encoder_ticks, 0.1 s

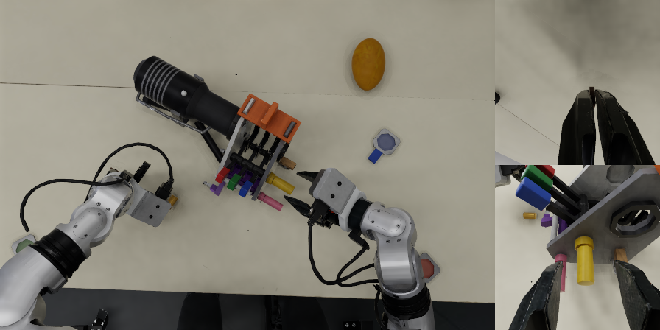R joints -27 -30 0 -32 8 64 60, 289 -63 134, 43 76 -48, 87 -49 2, 38. L joints -63 76 -73 -7 21 11 -56, 308 237 47, 33 12 -93, -81 54 -22, 3. Camera 144 13 840, 25 1 -97, 3 -100 0
1740,1712,2049,1682,2143,2775,2726,38,1327,2913,1213,1966,2285,2172,1407,3

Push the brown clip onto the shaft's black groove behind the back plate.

1740,1712,2049,1682,2143,2775,2726,37,1366,2967,1267,1983,2170,2112,1511,0
